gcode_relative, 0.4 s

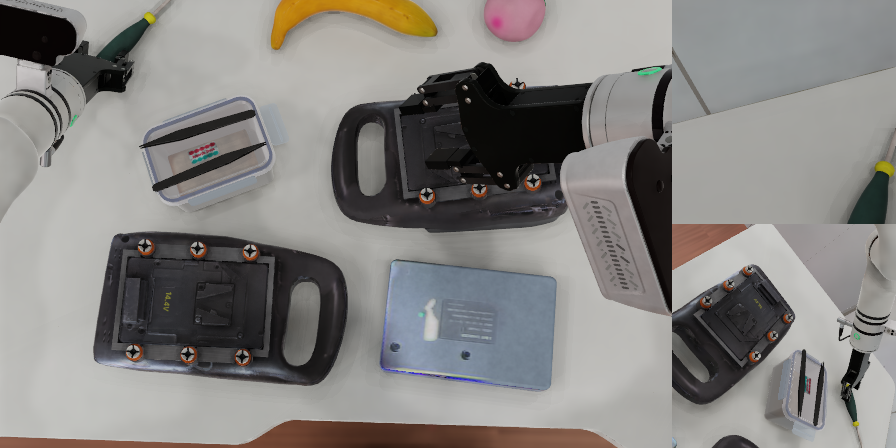R 359 -24 269, 23 71 -66, 62 41 66, 43. L 552 336 26, 69 1 -72, -17 -97 -18, 41. Camera 139 9 800, 27 7 -96, 2 -100 -7

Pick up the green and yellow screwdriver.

T1 G91 G1 X0.0 Y0.0 Z0.0 A0.0 B0.0 C0.0 S41.9
T2 G91 G1 X0.0 Y-0.1 Z-4.1 A0.1 B0.0 C-0.1 S41.5
